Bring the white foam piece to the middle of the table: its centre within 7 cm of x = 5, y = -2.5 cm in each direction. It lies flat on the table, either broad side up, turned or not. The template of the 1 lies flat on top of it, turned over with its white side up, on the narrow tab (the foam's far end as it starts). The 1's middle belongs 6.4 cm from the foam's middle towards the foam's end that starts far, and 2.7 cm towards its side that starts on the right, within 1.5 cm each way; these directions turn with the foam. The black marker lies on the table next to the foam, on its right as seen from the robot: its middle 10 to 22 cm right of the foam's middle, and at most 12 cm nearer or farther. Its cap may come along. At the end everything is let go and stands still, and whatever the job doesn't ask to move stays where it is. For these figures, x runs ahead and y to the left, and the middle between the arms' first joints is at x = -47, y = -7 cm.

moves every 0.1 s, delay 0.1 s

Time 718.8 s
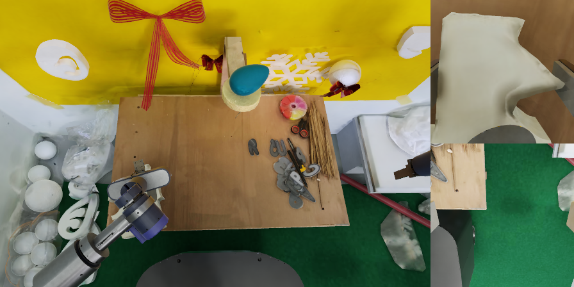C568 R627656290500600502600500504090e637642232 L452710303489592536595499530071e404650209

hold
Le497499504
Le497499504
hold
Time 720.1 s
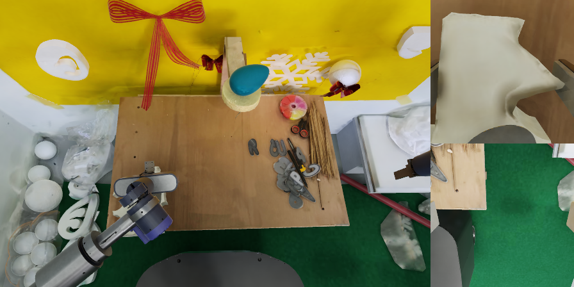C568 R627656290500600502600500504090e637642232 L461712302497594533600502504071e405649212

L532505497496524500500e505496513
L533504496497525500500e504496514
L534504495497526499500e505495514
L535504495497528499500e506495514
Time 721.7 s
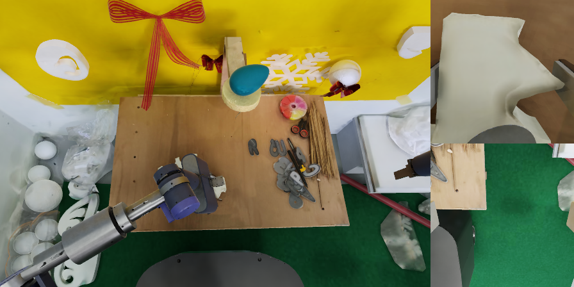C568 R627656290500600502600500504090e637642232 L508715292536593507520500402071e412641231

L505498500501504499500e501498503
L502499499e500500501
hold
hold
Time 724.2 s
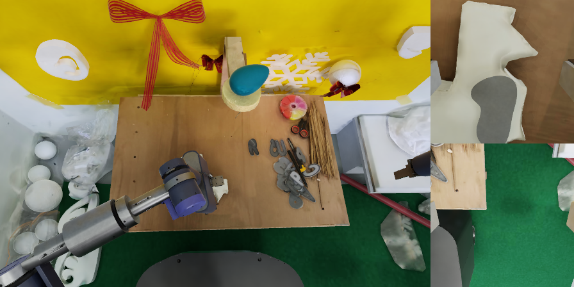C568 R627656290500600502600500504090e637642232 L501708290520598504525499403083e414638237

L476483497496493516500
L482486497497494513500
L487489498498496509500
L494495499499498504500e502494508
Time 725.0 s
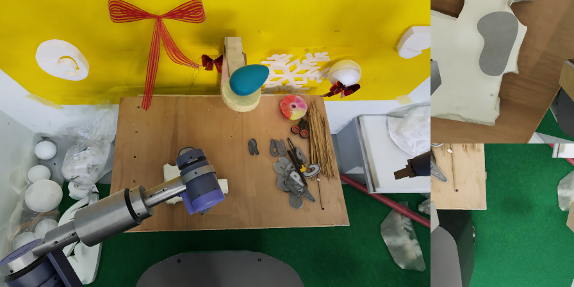C568 R627656290500600502600500504090e637642232 L493702288500600500533500406083e420633243

R500500500500500500460 L500500501500500500462
R500500500500500500460 L500499501501500500462
R500500500500500500460 L500499500501500500480
R500500500500500500463
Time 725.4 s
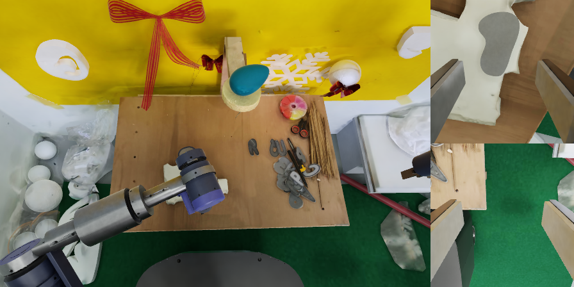C568 R627656290500600502600500504041e637642232 L493701289500600500533500406049e420633243

R500500500500500500477
R500500500500500500492
hold
hold
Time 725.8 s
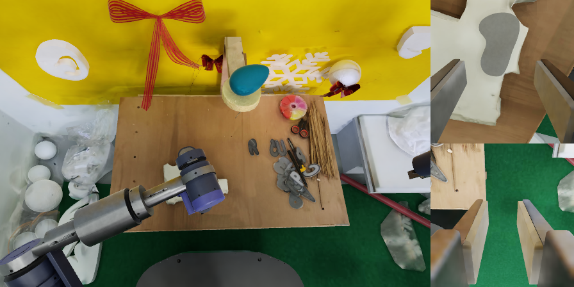C568 R627656290500600502600500504019e637642232 L493701289500600500533500406047e420633243

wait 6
R498502503e498500501
R492509511e494500503
R484519522499499501500e487501505
R475528530499497502500e480501507
R467536535499496501500e475500508
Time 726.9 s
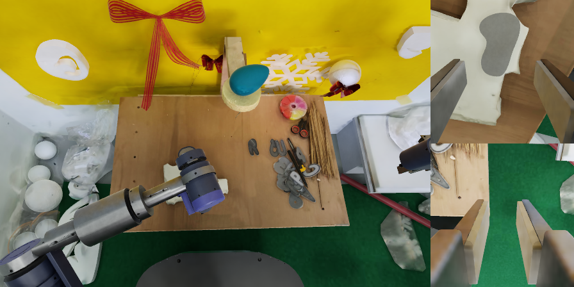C568 R622664298499600501600501506019e632642233 L493701289500600501533500406047e420633243

R459544537498496500500e471499509
R453549537499495499500e468498510
R449553534500493497500e466497509
R447554530500492496500e465496509
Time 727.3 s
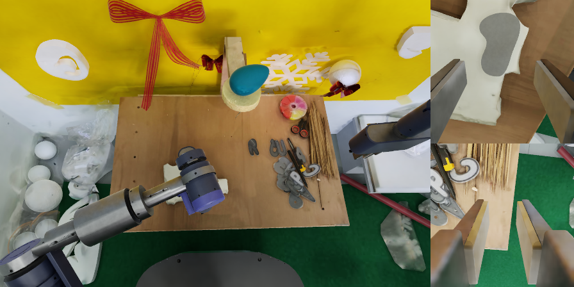C568 R603685313501600500599499514019e620641236 L493701289500600501533500406047e420633243

R447553525500491496500e465494509
R449551519501491495500e467494508
R454546514502490495500e470494506
R460539510502490495500e474494505
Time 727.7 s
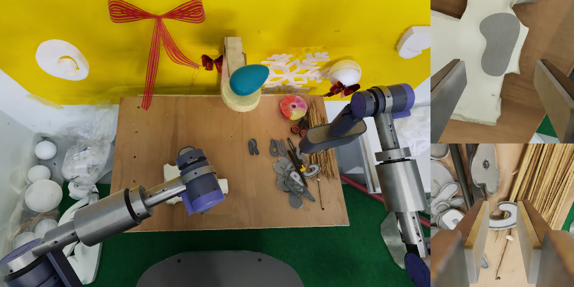C568 R584704321507600501597493525019e608639239 L493701289500600501533500406047e420633243

R467531506502492496500e479494505
R475522504502494497500e484495503
R486512502501496498500e490497502
R495504501e496498501
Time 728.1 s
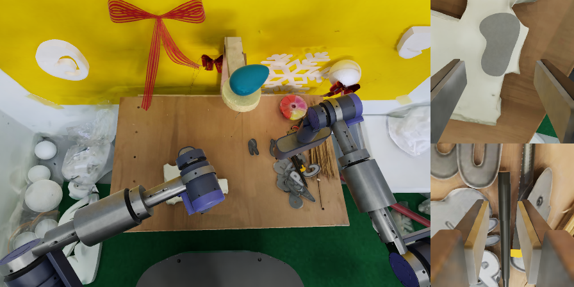C568 R572717323513599505593487535019e600637240 L493701289500600501533500406047e420633243

hold
hold
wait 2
R502504501e501500501
R506511502500499500500e503500501
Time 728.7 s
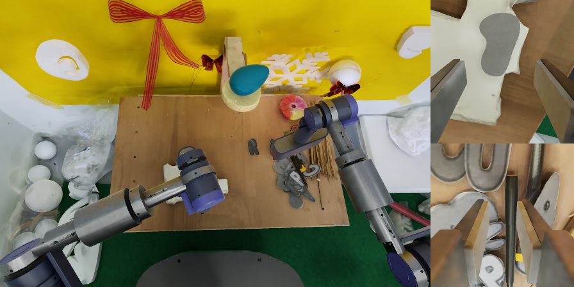C568 R571717323513599505593486535019e599637240 L493701289500600501533500406047e420633243

R507512502e504500501
R504506501e502500501
R501502501
R500500500
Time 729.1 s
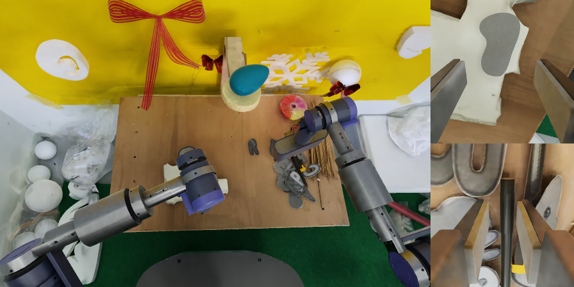C568 R573721323513599505592486536019e600637241 L493701289500600501533500406047e420633243

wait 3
R501501500
R502502501
R502502501
hold
R501502500
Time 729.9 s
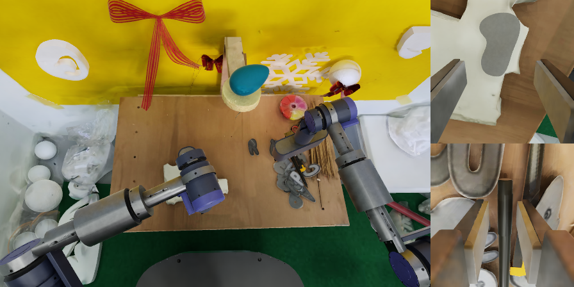C568 R573721324513599505592486536019e600637241 L493701289500600501533500406047e420633243

R501502500
hold
R500502500
R500503500
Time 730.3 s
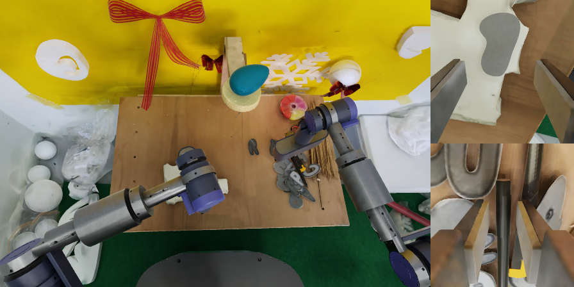C568 R573722324513599505592486536019e600637241 L493701289500600501533500406047e420633243

R500502501
R500502500
R500500500
R500500500
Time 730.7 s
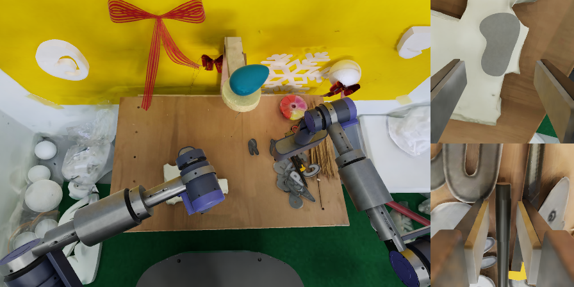C568 R573722324513599505592486536019e600637241 L493701289500600501533500406047e420633243

hold
hold
R500500500500500500495
R500500500500500500495
R500500500500500500494
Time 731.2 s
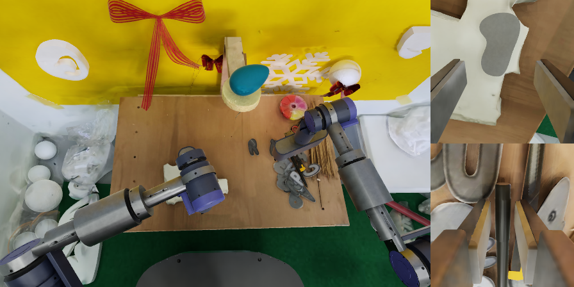C568 R573722324513599505592486536015e600637241 L493701289500600501533500406047e420633243

R500500500500500500495
R500500500500500500495
R500500500500500500495
R500500500500500500495
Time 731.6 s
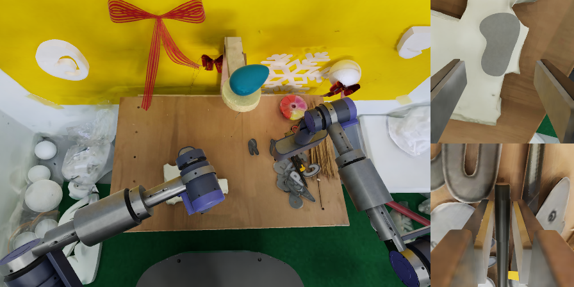C568 R573722324513599505592486536012e600637241 L493701289500600501533500406047e420633243

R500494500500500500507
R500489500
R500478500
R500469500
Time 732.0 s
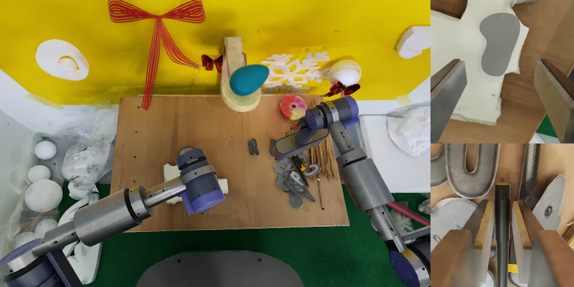C568 R573717324513599505592486536011e600637241 L493701289500600501533500406047e420633243

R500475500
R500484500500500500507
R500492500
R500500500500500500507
